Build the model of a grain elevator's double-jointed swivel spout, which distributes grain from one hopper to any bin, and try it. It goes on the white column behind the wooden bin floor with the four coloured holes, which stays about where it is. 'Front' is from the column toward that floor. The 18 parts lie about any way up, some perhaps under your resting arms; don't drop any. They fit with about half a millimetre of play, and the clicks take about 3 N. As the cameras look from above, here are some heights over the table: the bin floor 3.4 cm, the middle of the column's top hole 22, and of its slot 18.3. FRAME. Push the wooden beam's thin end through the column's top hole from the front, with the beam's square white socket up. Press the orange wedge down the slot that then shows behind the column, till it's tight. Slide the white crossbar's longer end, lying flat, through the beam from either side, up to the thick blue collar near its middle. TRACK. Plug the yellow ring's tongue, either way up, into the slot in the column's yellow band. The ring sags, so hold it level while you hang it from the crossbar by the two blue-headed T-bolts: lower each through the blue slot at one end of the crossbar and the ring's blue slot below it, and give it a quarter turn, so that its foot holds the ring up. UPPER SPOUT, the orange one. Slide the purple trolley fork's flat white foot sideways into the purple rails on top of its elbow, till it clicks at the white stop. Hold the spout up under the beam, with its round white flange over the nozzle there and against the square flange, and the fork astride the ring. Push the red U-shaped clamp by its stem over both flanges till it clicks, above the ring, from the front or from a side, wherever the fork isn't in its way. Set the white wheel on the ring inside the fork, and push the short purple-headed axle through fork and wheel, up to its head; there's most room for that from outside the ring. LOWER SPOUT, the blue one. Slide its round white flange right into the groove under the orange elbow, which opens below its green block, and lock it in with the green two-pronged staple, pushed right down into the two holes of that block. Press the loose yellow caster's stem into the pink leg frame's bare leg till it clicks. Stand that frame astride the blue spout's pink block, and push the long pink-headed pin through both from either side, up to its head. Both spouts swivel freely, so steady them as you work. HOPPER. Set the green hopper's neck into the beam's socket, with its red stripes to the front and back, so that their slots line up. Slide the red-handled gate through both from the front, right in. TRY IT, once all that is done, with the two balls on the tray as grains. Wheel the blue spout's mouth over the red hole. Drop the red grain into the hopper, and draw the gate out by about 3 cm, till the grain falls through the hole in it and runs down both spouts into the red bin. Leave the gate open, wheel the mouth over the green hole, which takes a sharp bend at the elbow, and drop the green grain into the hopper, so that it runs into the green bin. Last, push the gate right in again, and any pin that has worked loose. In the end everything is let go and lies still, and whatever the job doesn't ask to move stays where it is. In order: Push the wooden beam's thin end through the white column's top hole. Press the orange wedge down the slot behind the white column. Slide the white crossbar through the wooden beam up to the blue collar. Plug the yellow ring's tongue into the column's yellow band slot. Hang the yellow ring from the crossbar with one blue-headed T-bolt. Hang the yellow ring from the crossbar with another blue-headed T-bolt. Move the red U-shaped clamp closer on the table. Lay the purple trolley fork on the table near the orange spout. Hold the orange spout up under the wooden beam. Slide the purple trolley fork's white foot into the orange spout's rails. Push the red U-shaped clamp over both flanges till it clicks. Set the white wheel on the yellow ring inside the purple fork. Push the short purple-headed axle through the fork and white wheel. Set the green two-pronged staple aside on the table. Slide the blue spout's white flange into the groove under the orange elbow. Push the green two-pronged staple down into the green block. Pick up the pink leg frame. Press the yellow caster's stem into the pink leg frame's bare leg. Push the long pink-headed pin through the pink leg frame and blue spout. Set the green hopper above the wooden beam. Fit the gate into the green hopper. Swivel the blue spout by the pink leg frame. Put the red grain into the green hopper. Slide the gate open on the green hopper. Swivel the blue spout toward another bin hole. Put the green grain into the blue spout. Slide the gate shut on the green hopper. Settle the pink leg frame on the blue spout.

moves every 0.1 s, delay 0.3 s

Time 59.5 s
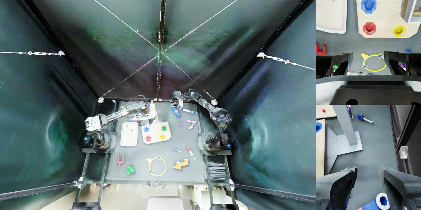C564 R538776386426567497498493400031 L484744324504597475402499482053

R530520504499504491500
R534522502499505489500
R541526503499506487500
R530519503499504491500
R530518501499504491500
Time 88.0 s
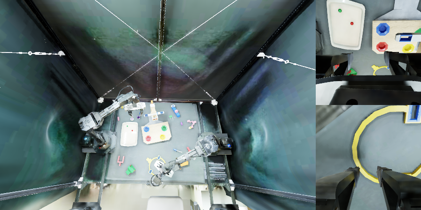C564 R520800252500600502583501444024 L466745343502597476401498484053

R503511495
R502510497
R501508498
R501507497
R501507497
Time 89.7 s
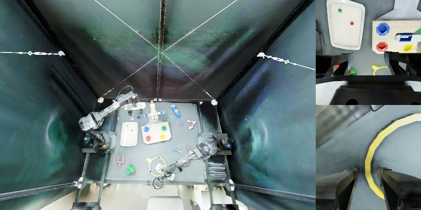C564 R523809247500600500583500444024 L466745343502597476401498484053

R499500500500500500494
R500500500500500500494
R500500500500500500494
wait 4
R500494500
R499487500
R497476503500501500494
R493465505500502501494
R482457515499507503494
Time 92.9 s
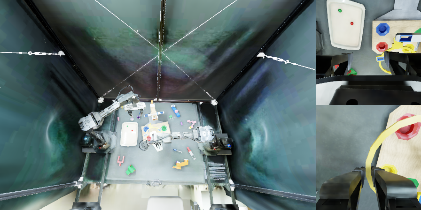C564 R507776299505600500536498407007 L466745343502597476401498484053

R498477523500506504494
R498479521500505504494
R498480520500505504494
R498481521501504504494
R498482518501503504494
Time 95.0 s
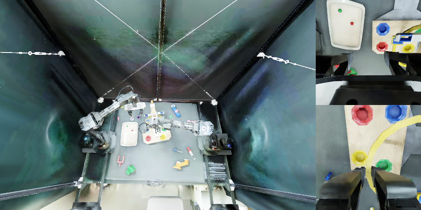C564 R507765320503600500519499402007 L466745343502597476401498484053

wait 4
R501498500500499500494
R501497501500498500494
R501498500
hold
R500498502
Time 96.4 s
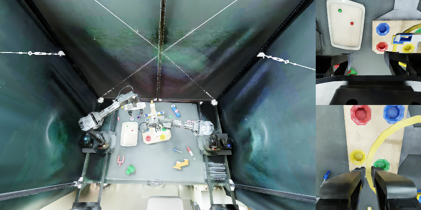C564 R507764322502600500521500402007 L466745343502597476401498484053

R499504503
R499504504
R499503505
R499504506
R499504506
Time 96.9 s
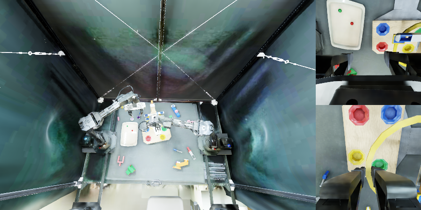C564 R506763323501600500521500402007 L466745343502597476401498484053

R499504506
R500503506
R500503504
R500504503
R500503503
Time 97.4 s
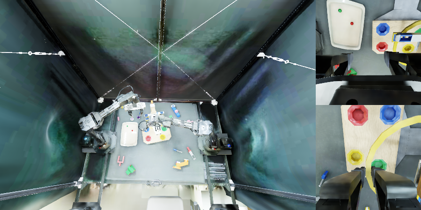C564 R506763324501600500521499402007 L466745343502597476401498484053

R500503502
R500503501
hold
hold
hold
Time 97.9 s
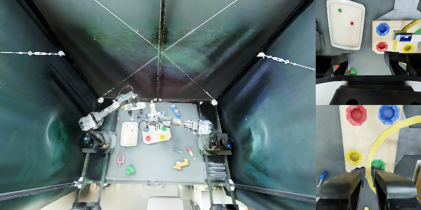C564 R506764325502600500521499402007 L466745343502597476401498484053

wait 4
R500500502
R500499503
R500499504
R499499504
R499499504
R499499505
R499500504
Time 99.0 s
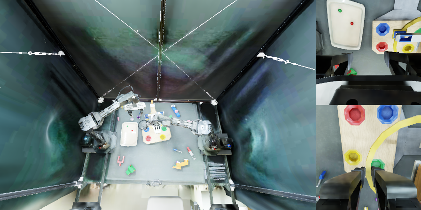C564 R506764326502600500521499402007 L466745343502597476401498484053

R499499504
R499499504
R499498504
R499498503
R499498503
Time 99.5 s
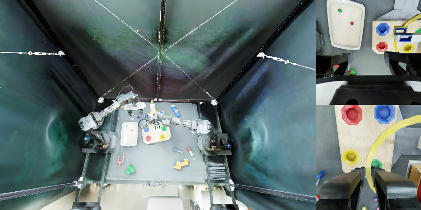C564 R505764328502600500521499402007 L466745343502597476401498484053

R500498502
R500498502
R500499503
R500499503
R499499502
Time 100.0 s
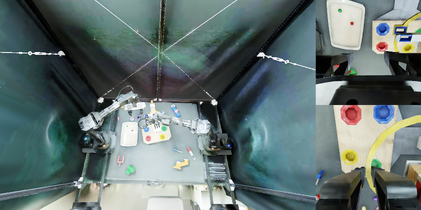C564 R505764328503600499521499402007 L466745343502597476401498484053

R500499502
R500499502
R500499502
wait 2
R500499500500500500514
R501500499500500500510
R501499498500500500506
R500500492
R500500489
R500499489
R500500489
R500500489
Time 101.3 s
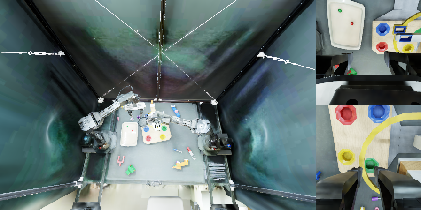C564 R505764331502600500519500402016 L466745343502597476401498484053

R500500491
R500500492
R502500494
R502500497
hold
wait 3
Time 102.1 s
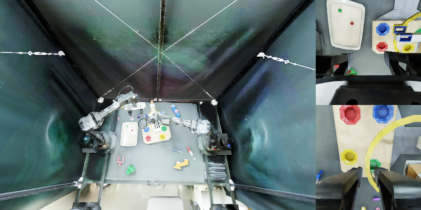C564 R506764329503600500521499402016 L466745343502597476401498484053

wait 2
R500493500500500500509
R499487501500500500509
R502484494501504501505
R505488486501507502500
R511497477501509502500
R517507472501510502500
R519518472501511502500
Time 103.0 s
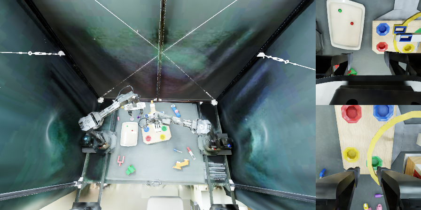C564 R507761327503600500517499402024 L466745343502597476401498484053

R519524474501512502500
R515524479501510501500
R516526480501509501500
R518528480501509501500
R518529480501509502500
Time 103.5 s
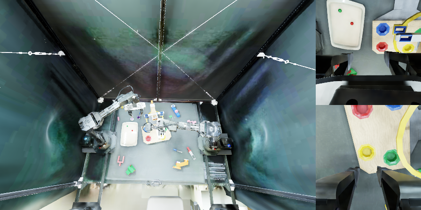C564 R514765315499600501500501400024 L466745343502597476401498484053

R517532481501508502500
R516534481500508501500
R516536482500508501500
R516535483500508501500
R515532486500507501500
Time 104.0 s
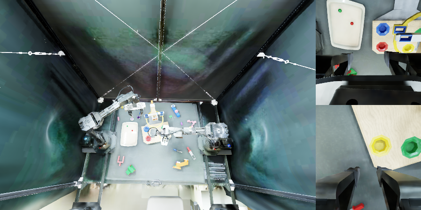C564 R522776305496600502485501401024 L466745343502597476401498484053

R513528488500505501500
R511524491500504500500
R509520493500503500500
R508517494500503499500
R507514496
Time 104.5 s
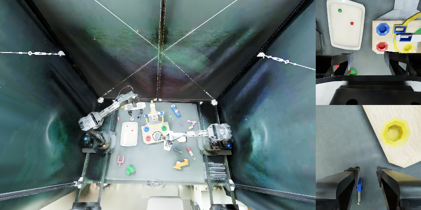C564 R528788298494600502473500404024 L466745343502597476401498484053

R506513497501502499500
R505511498
R505511498
R505511498500501499500
R505511499
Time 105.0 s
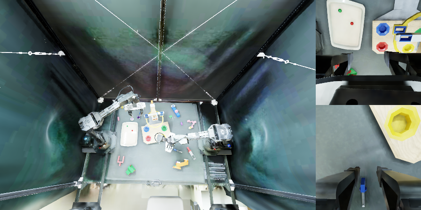C564 R531793295493600502469499405024 L466745343502597476401498484053

R504510499
R503508499
R502506500
R501506500
R501506501
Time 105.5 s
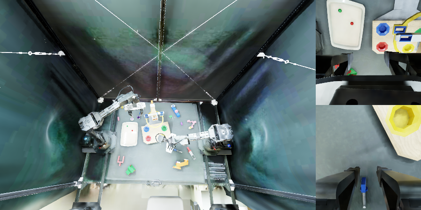C564 R533795295492600502468499405024 L466745343502597476401498484053

R501506500
R501506501
R501505501
R501505500
R501503501
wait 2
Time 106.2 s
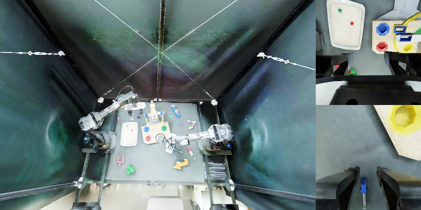C564 R533796294493600502468499405024 L466745343502597476401498484053

hold
R504502497
R508502494
R514504489500501501500
R518503486
R521504486
R520505487
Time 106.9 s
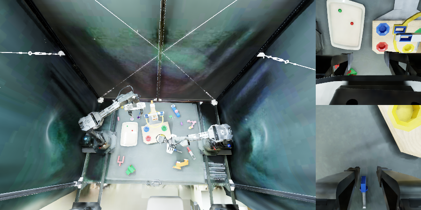C564 R535798293495600502467500406024 L466745343502597476401498484053

R518506489
R512504493
R507505496
R503507498
R502507499
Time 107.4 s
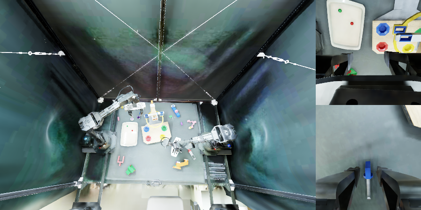C564 R544801288494600502466500406024 L466745343502597476401498484053

R502508499
R502508499
R501507499
R501508500
R501508500
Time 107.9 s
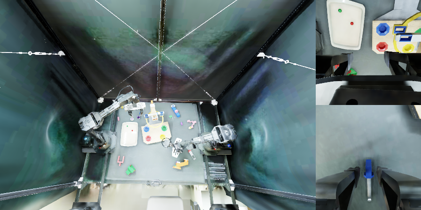C564 R545804287493600502466499406024 L466745343502597476401498484053

R501507500
R501504500
R501502500
hold
hold
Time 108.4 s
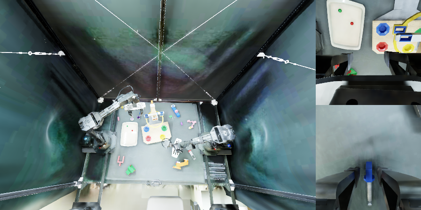C564 R545807287493600502467499406024 L466745343502597476401498484053

R501501500500501499476
R501501500500501499476
R500500500500500500489
R501500500500500500493
R501500500500500500493
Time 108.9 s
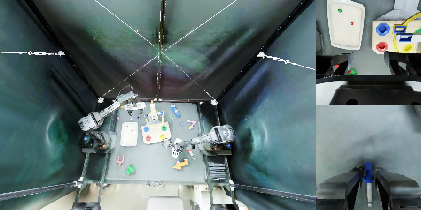C564 R545807287493600502466500406010 L466745343502597476401498484053

R500500500500500500493
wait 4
R500493500 L500501499501499499475
R501486500 L499502497503498498475
R497474504501501502493 L498503495506496495486
R492465507502501505493 L498502492509496493500
R482464516505504511493 L498502489512495491500
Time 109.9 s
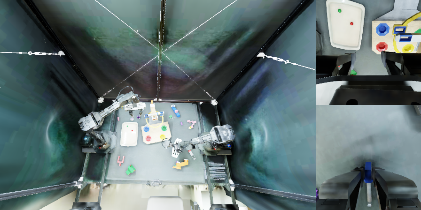C564 R546807287494600502466500406008 L466746344503597476401499483037

R477468526507506516493 L497504487514495490500
R474470532508506519493 L496505488515495488500
R474472536508506520493 L494506489515496487500
R483481527506504514493 L496505492510498490500
R485480526505504514493 L496505493510498489500
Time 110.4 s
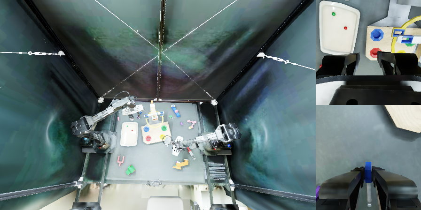C564 R542795294481598511461503408008 L464748340516598494404514474029

R484476528506504517493 L494508492511497487500
R486479523505504514493 L496506493509498490500
R487477524505503515493 L500507494509500488500
R486473526506502517493 L501510494510500486500
R488476522505502515493 L502508495508500489500
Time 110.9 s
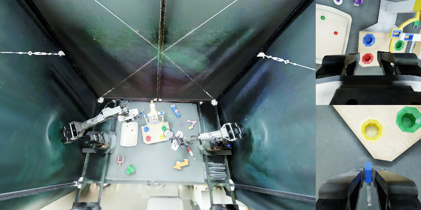C564 R535788304463591520455501411008 L462750337532594509410533473029

R489474521505501515493 L507509495508501488500
R489469522505501518493 L511513496508502486500
R491474517504501514493 L510510497506502489500
R492471517504499515493 L514510497506503487500
R492466516505498518493 L520513497507504485500
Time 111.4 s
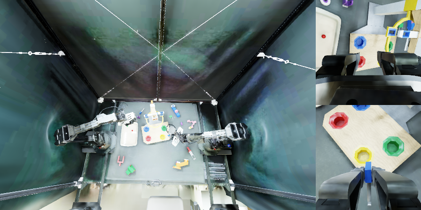C564 R531780313445579527452497412008 L462754335548585521418552476029

R489458517504496521493 L527514496508505481500
R488457516504494521493 L530514495508506480500
R491471511503495514493 L520510496505505487500
R489472509503493513493 L522510496505505488500
R485468509503489514493 L526512496505506486500
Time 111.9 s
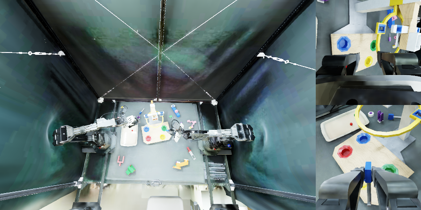C564 R526765320423558529457488410008 L471759335570566528435575486029

R488474508502492511493 L521511495504505489500
R485472511502490511493 L521510496504505487500
R480466512503486513493 L524512495505506485500
R477461520504483514493 L523511493505506481500
R478461527504483514493 L519509492505506480500
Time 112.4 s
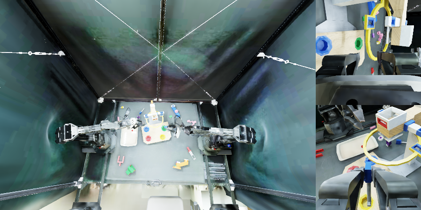C564 R522756323413544521469483406008 L479762334582551527449586493029

R484472520503489510493 L511505493504504487500
R488474523504491510493 L505503493504504488500
R488472527505490512493 L502503492504504487500
R489471532504491512493 L501503491504503487500
R495471537505492513493 L499502492503503489500
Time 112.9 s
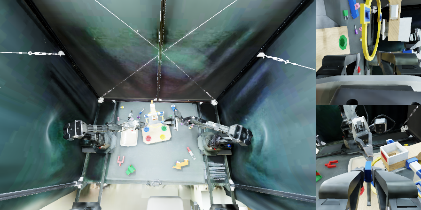C564 R515746330404529502493484402008 L486765333593528525472596500029

R499471537506491514493 L497501492502502490500
R502473536505492513493 L496501492502502491500
R502479526504496509493 L497501494502502494500
R504484521504496508493 L497502494502502496500
R505487519504496508493 L496501495502501497500
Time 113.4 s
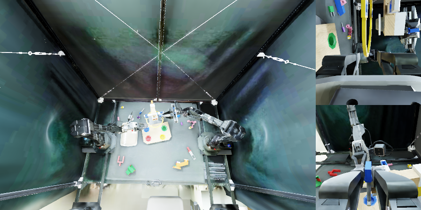C564 R512738343402513488510489401008 L486765331597509523490599505029

R506488521504497508493 L496502496502501497500
R506487521504498508493 L496502495
R503488515503499506493 L497503496
R502492511502500505493 L498503497
R500495508502501504493 L499502496
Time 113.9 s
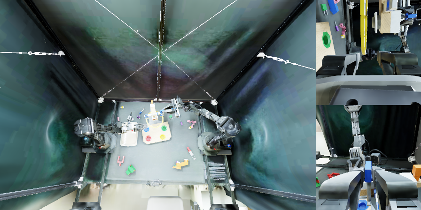C564 R514736351402505482518495402008 L484764330598502522497600506029

R500496507501501503493 L498504497
R501498507501501503493 L498504496
R501500507501501503493 L499502497
R502501506 L500501498
R502499506
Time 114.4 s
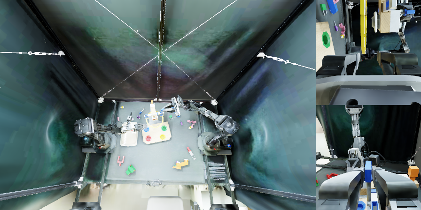C564 R515737353402502480520497402008 L484764330598501522497600507029

R502498506
R502497505
R501496505
R501497505
R501495505
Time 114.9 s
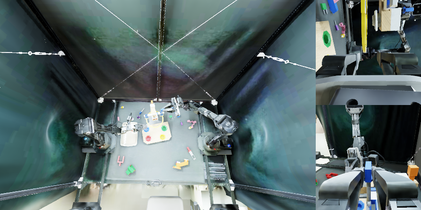C564 R515738353402502480520498402008 L484765329598501521497600507029

R501497504
R501497503
R500498502
hold
hold
hold
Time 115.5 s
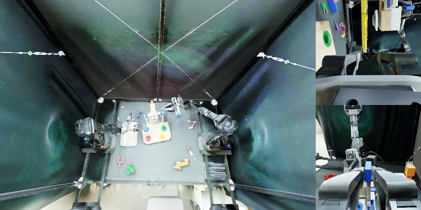C564 R515737354402500481519498402008 L484765329598502521497600507029

R500498500
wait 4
R500498500
hold
R499499500
hold
R498499500501501501493
R497501500
R497501499
R498502498
R498503498
R499505498
R498506498
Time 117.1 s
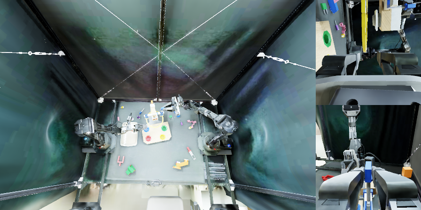C564 R515737355402499483517499402008 L484765329598502521497600507029

R499506497
R499508496
R499507496
R499508497
R499509496
R499509496
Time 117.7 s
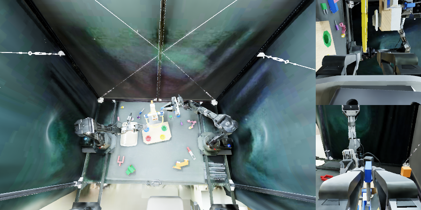C564 R515737356401499483517500401008 L484765329598502521497600507029

R500510496
R500511495
R500511496
R500511496
R500511495
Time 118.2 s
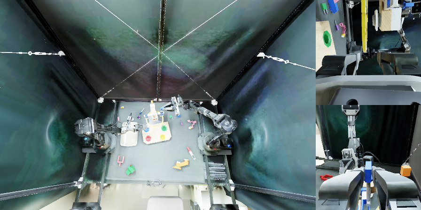C564 R515739356401499483517501401008 L484765329598502521497600507029

R500511495
R500511496
R500513495
R500515495
R500514495
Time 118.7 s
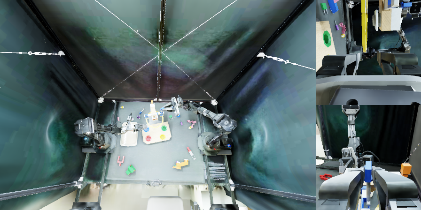C564 R514740356401498483517501401008 L484765329598502521497600507029

R500517495498500498493
R500519496498500497493
R500520495498499497493
R500521495498499496493
R500522495498499496493
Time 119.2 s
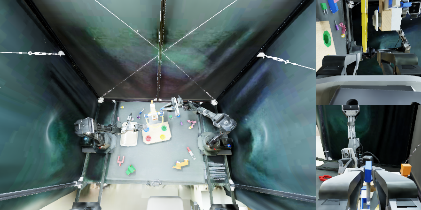C564 R515740356401496483517501401008 L484765329598502521497600507029

R500500500500500500493
hold
R500503498
R500503498
R499504496499499497493
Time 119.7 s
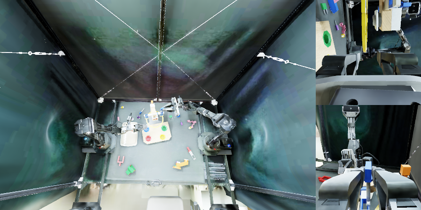C564 R515740356402495483517502401008 L484765329598502521497600507029

R498504494497499494493
R498503493497499494493
R499504493499499496493
R499504493
R499506494
R499507494
R499508494
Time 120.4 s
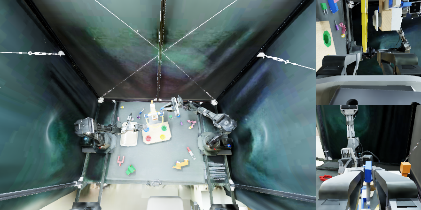C564 R515740356401498484516499401008 L484765329598502521497600507029

R499510494
R499510493499498498493
R499512494499498498493
R499513494499498498493
R499515494499499497493
R499516495498499497493
R499519495498499497493
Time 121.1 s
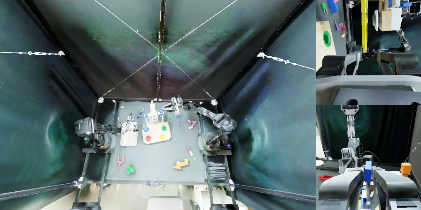C564 R515740356401498483517500401008 L484765329598502521497600507029

R500520494498499497493
R500522494498499496493
R500523494498499496493
R500523494498499496493
R500524494498499496493
